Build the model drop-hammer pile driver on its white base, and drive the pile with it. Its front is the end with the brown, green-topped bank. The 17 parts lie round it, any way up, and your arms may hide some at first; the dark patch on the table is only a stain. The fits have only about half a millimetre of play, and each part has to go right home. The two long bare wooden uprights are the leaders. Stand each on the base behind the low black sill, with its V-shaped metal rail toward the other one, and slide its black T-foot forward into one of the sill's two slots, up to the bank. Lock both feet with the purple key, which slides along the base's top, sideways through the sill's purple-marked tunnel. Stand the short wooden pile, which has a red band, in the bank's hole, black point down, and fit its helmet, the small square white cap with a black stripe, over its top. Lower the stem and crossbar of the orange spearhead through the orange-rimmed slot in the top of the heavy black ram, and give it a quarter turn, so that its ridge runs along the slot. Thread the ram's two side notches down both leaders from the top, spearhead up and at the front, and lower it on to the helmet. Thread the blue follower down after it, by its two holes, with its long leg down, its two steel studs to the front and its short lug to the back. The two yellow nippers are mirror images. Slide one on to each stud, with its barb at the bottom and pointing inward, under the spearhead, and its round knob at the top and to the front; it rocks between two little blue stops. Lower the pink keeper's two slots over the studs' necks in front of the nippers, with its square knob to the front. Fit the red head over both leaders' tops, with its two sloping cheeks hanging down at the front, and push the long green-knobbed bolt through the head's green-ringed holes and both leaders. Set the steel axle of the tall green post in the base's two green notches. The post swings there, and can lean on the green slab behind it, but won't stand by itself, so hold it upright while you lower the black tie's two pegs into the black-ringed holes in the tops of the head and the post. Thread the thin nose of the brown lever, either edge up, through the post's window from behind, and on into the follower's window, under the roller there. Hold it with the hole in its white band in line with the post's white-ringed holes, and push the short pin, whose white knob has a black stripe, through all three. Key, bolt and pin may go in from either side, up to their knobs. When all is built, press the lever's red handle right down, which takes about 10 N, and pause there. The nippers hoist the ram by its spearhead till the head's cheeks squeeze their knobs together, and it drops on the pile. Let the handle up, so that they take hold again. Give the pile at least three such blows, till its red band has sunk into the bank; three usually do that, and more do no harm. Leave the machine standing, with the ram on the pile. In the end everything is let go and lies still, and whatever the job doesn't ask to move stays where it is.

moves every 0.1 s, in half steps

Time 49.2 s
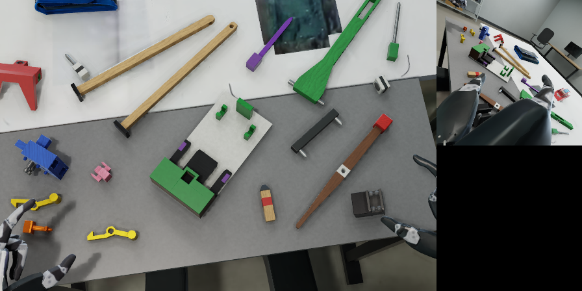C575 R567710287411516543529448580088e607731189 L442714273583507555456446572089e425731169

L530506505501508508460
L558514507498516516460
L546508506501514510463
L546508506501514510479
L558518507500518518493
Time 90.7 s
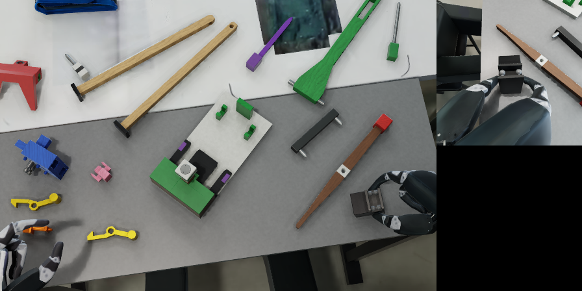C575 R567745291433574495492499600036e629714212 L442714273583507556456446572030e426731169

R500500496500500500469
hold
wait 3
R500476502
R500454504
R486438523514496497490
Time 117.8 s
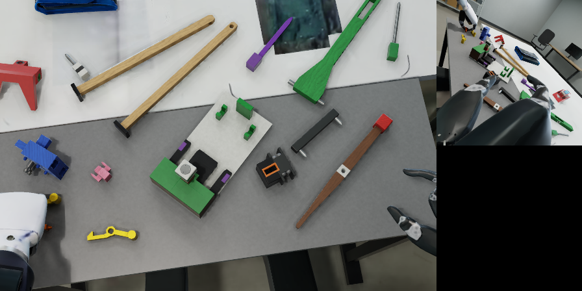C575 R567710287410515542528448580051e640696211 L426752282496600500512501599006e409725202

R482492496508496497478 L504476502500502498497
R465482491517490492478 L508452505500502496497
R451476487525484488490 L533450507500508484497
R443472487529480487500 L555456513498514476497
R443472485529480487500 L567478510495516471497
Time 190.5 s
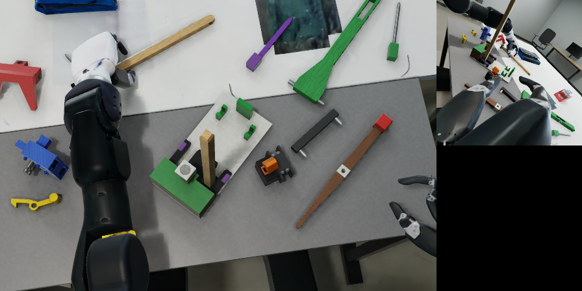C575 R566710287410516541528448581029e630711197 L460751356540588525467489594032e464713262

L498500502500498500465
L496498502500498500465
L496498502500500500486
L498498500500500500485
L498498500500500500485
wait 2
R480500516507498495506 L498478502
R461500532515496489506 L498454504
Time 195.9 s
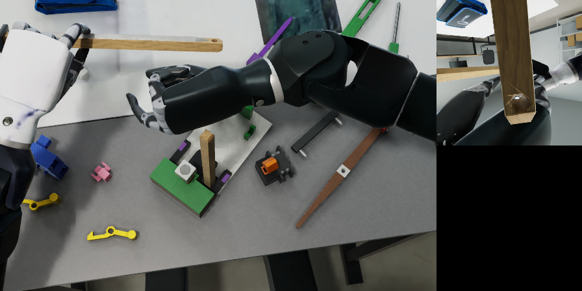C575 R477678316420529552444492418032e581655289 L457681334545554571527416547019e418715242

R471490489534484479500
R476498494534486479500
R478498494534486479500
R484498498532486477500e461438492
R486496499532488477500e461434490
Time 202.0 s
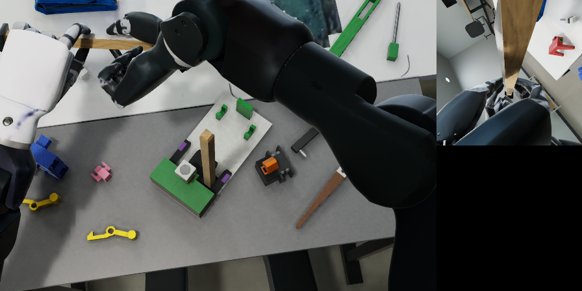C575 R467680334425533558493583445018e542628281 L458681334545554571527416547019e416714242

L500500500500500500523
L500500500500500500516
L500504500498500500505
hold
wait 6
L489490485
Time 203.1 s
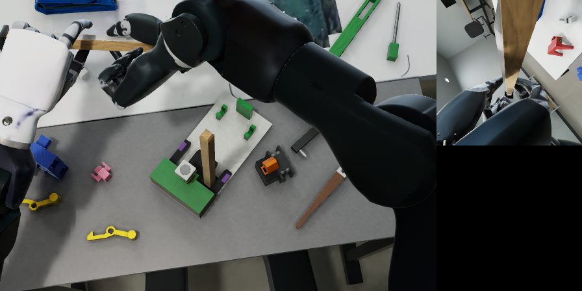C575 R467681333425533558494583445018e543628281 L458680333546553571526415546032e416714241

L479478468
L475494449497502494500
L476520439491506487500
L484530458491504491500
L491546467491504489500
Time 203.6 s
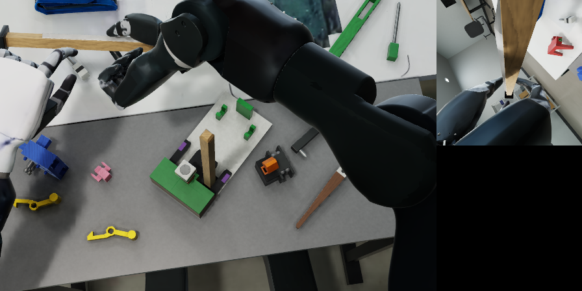C575 R467681333425533558494583444018e543628281 L454681323552553567522416549032e411716233

L500556462488508483500
L500562460486506483500
L498564456486506481500
L499562450486506475500
L496556457488504479500
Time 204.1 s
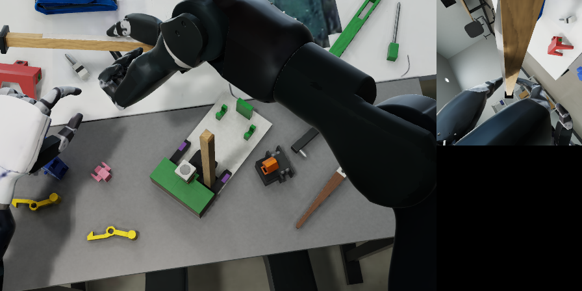C575 R467681333425533558494583444018e543628281 L453692314564549559511418557032e412723222

L496554453488504479500
L495552445488504475500
L494546455490502479500
L491548451488500479500e502514432
L490544441487500473500e501512422
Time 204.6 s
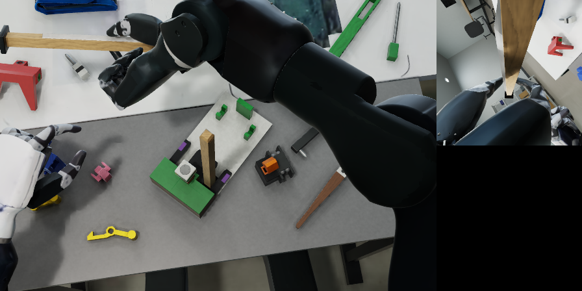C575 R467681333425533558494583444018e543628281 L452702302576538552495423564032e415729206

L491540451490500481500
L487540451490498479500
L484534440489498471500
L486532453490498479500
L483532448490494481500
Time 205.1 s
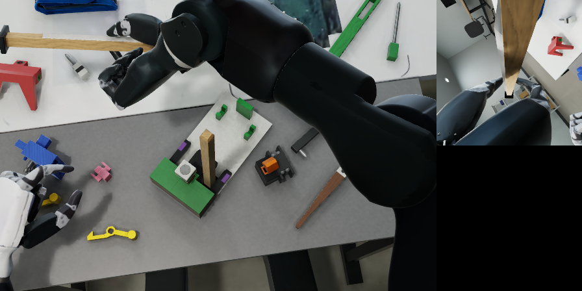C575 R467681333425533558494583444018e543628281 L449710292582529550481432571032e417731192

L481524444492494475500
L483524450492494479500
L484522456494494483500
L484514460496494484500
L485512464495494485500e506492452
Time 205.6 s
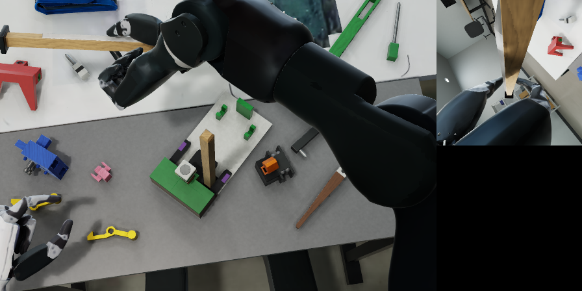C575 R467681333425533558494583444018e543628281 L445713281584515553465440572032e421731178

L489512469495494487500e504490460
L494510475497498492500
L496508480499498494500
L496506484499498494500
L494504483499498494500
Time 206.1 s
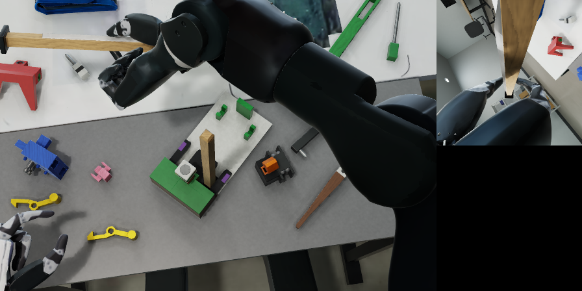C575 R467681333425533558494583444018e543628281 L443715276583511554459445573032e422730172

L494502483498498496500
L493502485498496496500
L495502487
L497502492
hold
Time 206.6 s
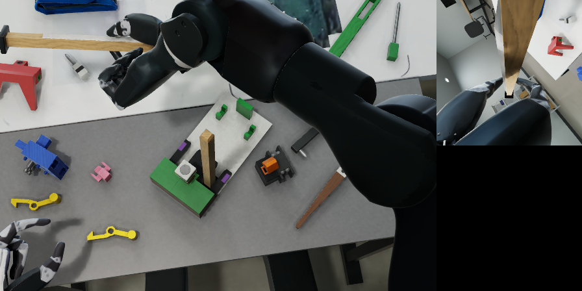C575 R467681333425533558494583444018e543628281 L442716274583510555457447573032e423729169

hold
hold
hold
R498500500500502502490e500502500
R488494501495504510490e502506502
R474486500492508521490e505512507
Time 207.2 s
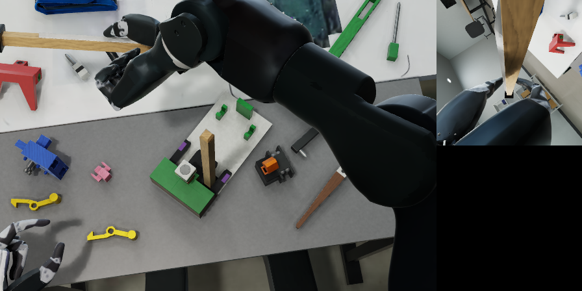C575 R466680333425532558492582443018e543628281 L442715273583509556457447573032e423729168

R465480505487514533490e509518511
R463476509480518540490e513524513
R464472517477524548490e515532515
R471464531473534554490e520538518
R484462543465540557490e522542520
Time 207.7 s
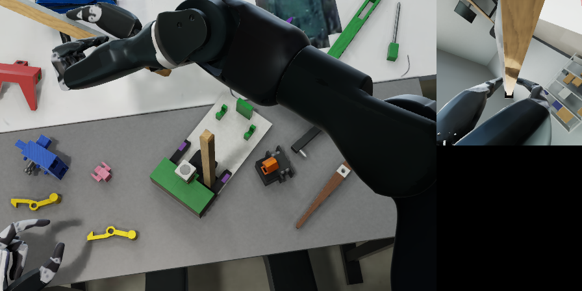C575 R453670335429512569447556436018e545635284 L442715273583509556457447573033e423729168

R499466554458544558490e524548520
R518476570454550558490e526552521
R538492582446556557490e528558519
R558514586439560552490e530560519
R574540585431562548490e533564517
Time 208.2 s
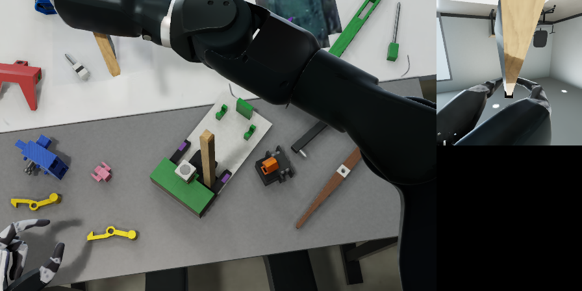C575 R458663352461520590408492462018e550647288 L442715273583509556457447573033e423729168

R585566576426560543490e535566513
R593592561418556538490e535568511
R593614541412552534490e537570510
R589626516411546528490e538570506
R579632489407538525490e538570502
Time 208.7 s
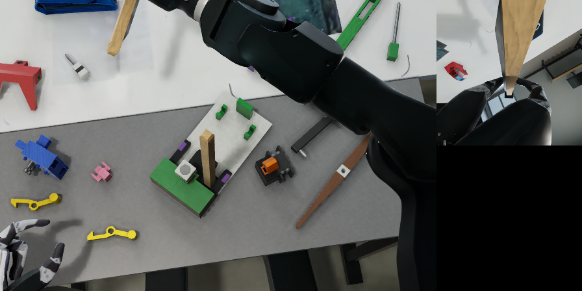C575 R478684362485574565414458529018e557662290 L442715273583509556457447573033e423729168

R570630464407528523490e538568500
R560618443410520520490e537566495
R549600428414512520490e535564493
R540580419418506520490e535562491
R534560415426500521490e533558489
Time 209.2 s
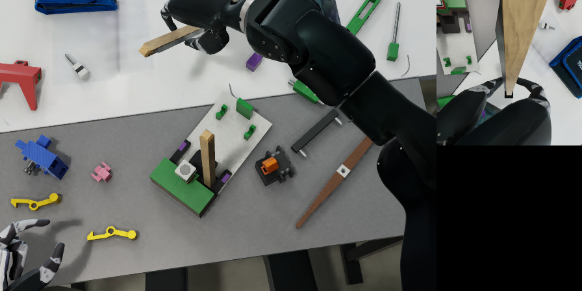C575 R488706345473596497426481565018e565676289 L442715273583509556457447573033e423729168

R530540414434494522490e531554489
R532522419442490521490e529548487
R531510427450488519490e525542486
R528502436458488520490e523538488
R525496448466488517490e519530490
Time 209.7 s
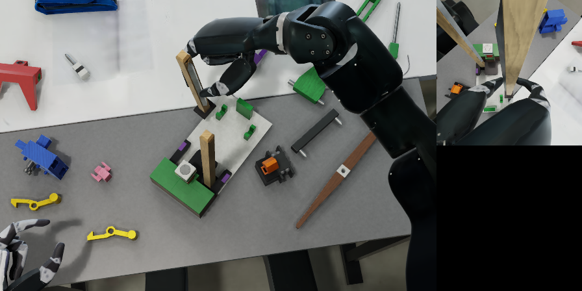C575 R494708326459578452422498562018e570686287 L442715273583509556457447573033e423729168

R524494460475490514490e515524491
R519494472483492510490e513518493
R513496485491496507490e509512495
R507498495e504506496
R504498498
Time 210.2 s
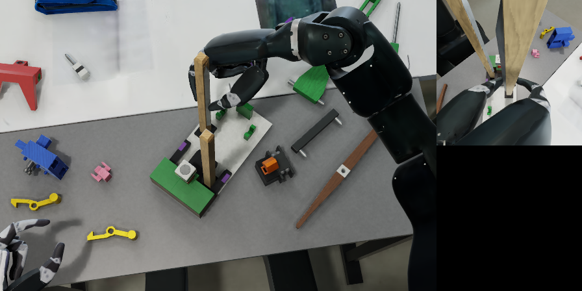C575 R497707321457570443419499559018e572689285 L442715273583509556457447573033e423729168

R502498498
R502496498
R502496498
hold
hold
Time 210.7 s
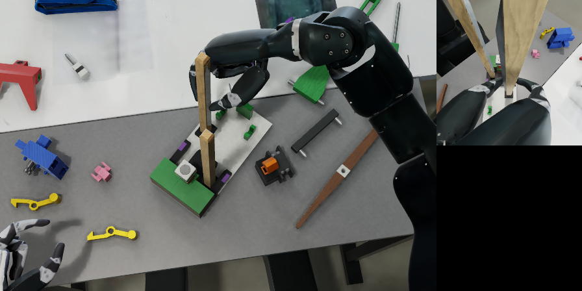C575 R497707321457570443419499559018e572690285 L442715273583509556457447573033e423729168

hold
R498508500
R498516500
R498520498
R498518500498500500490
R496518500
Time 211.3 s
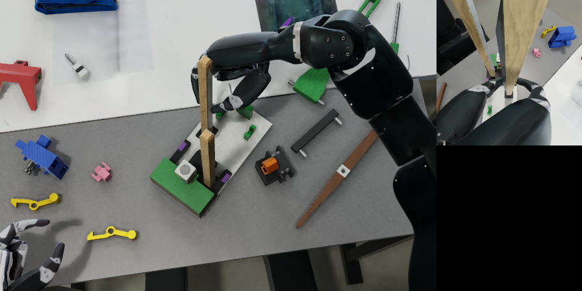C575 R498709321457569442419498559018e573691285 L442715273583509556457447573033e423729168

R496520500e500494502
R496520498e502494502
R502512502
R501500506
R500502504
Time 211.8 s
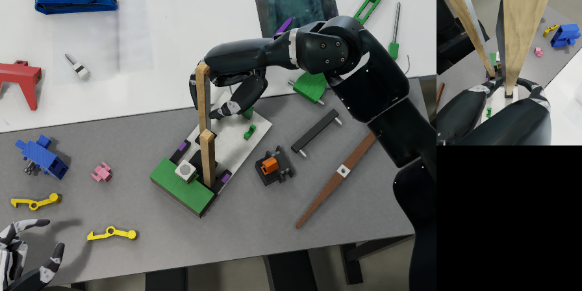C575 R497713320457569442419499558018e573691285 L442715273583509556457447573033e423729168

hold
hold
hold
hold
R496504502
R494508501504500498490
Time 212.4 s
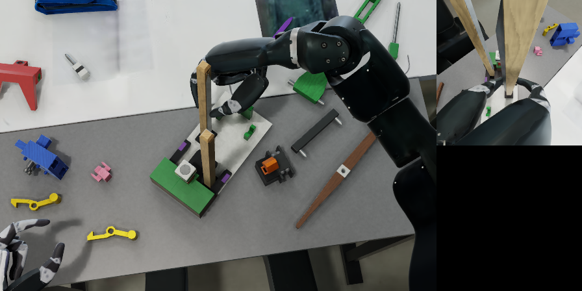C575 R497713321457569442419499559018e573691285 L442715273583509556457447573033e423729168

R492510501
R490510497504500498490
R492512497
R496514498
R498516498
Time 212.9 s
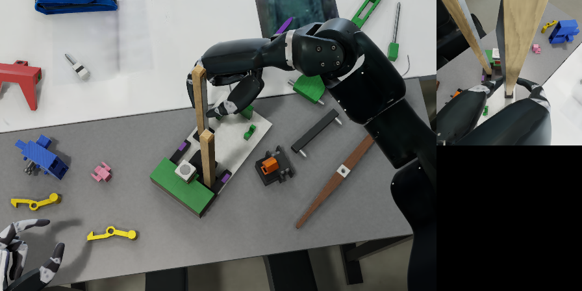C575 R496715321457571444419497559018e572691285 L442715273583509556457447573033e423729168

R498518498
R498514498
R500512498
R500500500500500500490
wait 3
R501502494
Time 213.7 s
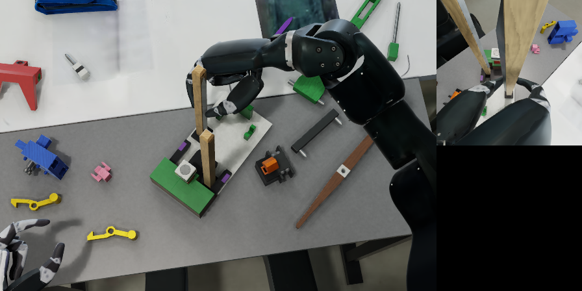C575 R495715322456571445419496559018e572692285 L442715273583509556457447573033e423729168

R501500488498502498490
R503500488
R503500488
R499500490
R497500492
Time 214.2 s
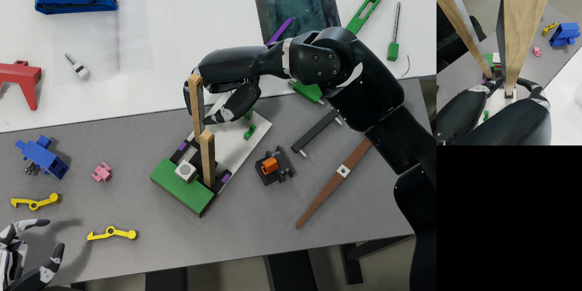C575 R494715318457571444419497559018e574693284 L442715273583509556457447573033e423729168

R495500491
R495500489
R495500489
R495500491
R493500489
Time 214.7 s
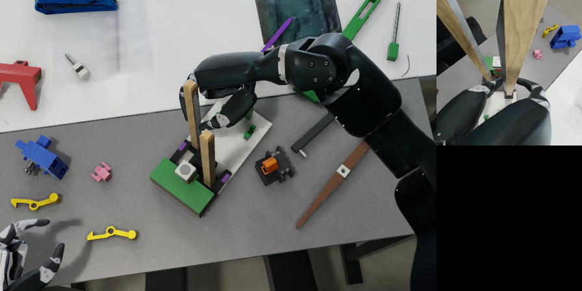C575 R493715316457571444420497559018e574695283 L442715273583509556457447573033e423729168

R493500489
R493500489
R493500489
R493500491
R493500489
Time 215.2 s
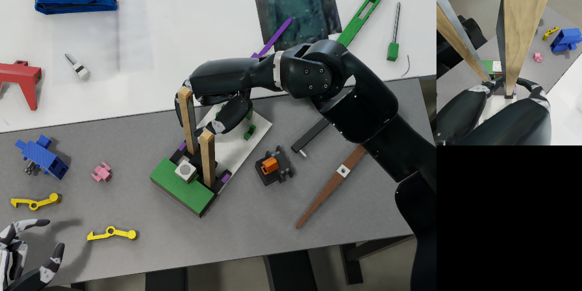C575 R491715314456571445420497560018e575696282 L442715273583509556457447573033e423729168

R491500489
R493500489
R493498489
R491500487
R491500487
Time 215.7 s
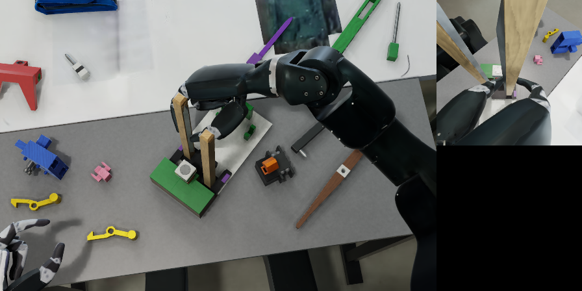C575 R490715312456571445420497560018e575697282 L442715273583509556457447573033e423729168

R491500487
R489500487
R491500487
R489498487
R489498487
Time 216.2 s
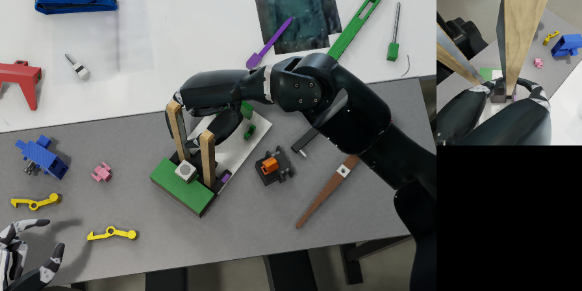C575 R488715309456571445420497560018e575698281 L442715273583509556457447573033e423729168

R491500487
R495500491
R496500496
hold
hold
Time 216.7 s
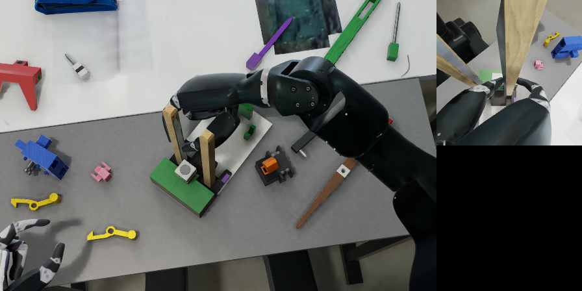C575 R487715308456571445420497560018e575698281 L442715273583509556457447573033e423729168

R498500498500500500523
R500500500500500500523
R500500500500500500514
R502500500500500500505
hold
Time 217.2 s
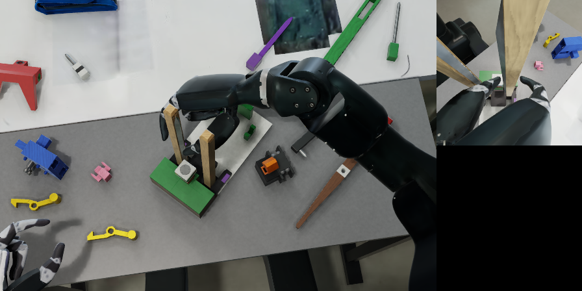C575 R487715308456571445420497560032e575698281 L442715273583509556457447573033e423729168

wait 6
R512504519502500498500
R525506538505500494500
R522526548513502485500
R513540549522504478500
R504548541527502474500
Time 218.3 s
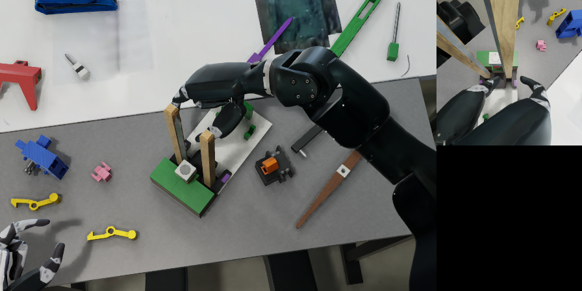C575 R491721315463579451420500560032e574696283 L442715273583509556457447573033e423729168

R499546536527500474500
R493540531526498476500
R493536531528498477500
R493532531528498477500
R495528532528498477500
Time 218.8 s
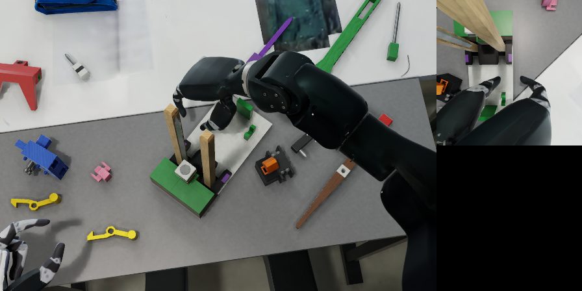C575 R492735324486596475421504561032e569693284 L442715273583509556457447573033e423729168

R497522536528498477500
R497518536528498477500
R496514538530498477500
R497510536530496477500
R499506536530496477500
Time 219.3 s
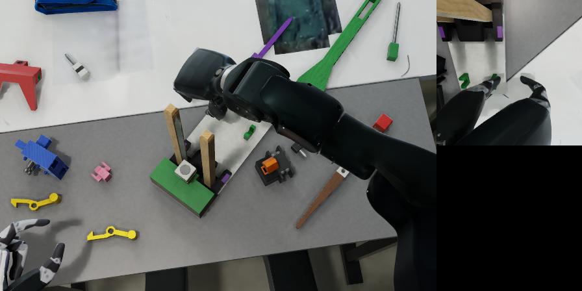C575 R494741333508600500421506560032e563690286 L442715273583509556457447573033e423729168

R500504538530498477500
R507502537529500475500
R513502537525502472500
R521500538525504472500
R526498539525504472500
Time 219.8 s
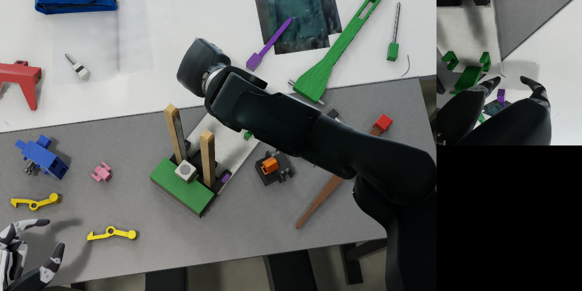C575 R498743341529593521423510563032e558687286 L442715273583509556457447573033e423729168

R533496535523506472500
R537494536523508470500
R537492536523508470500
R531490531521508474500
R516492522513506485500
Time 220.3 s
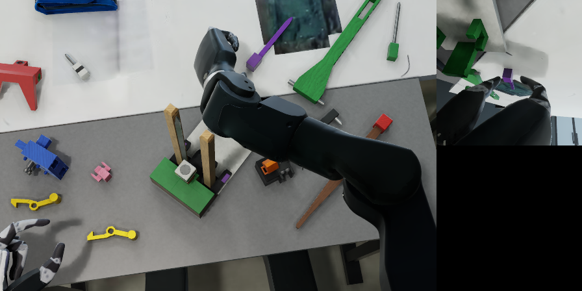C575 R509744350554577535430517570032e554686286 L442715273583509556457447573033e423729168

R513496515509504489500
R517500516509502489500e493516493
R519504514509502491500e495520493
R514514505503502492500
R512520501
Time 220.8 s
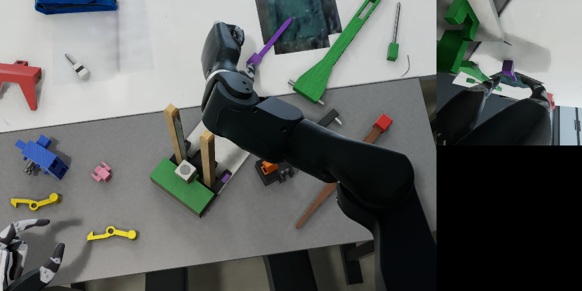C575 R513743354560570539434517573032e552688285 L442715273583509556457447573033e423729168

R506514505
R506512505
R506514505
R506514505
R504510500e503516494
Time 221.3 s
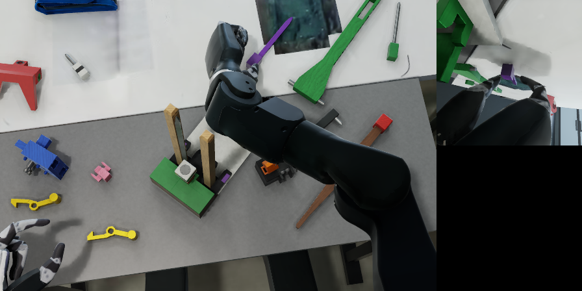C575 R514746355561569539434517573032e551689285 L442715273583509556457447573033e423729168

R500504498e502514496
R500508496
R500506496
hold
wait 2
R502504502
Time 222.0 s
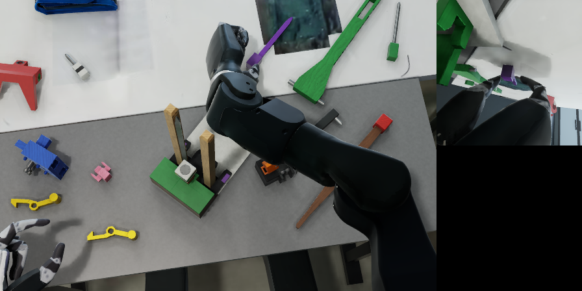C575 R515747355561569539434518573032e551691284 L442715273583509556457447573034e423729168

R506510505
R506512505
R508512503
R506514503
R506512503
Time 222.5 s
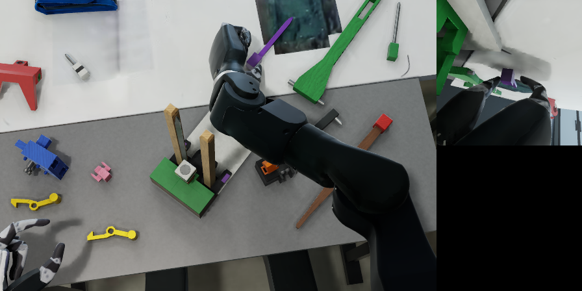C575 R516749356561569539434518573032e551692284 L442715273583509556457447573034e423729168

R504508502
hold
hold
hold
hold
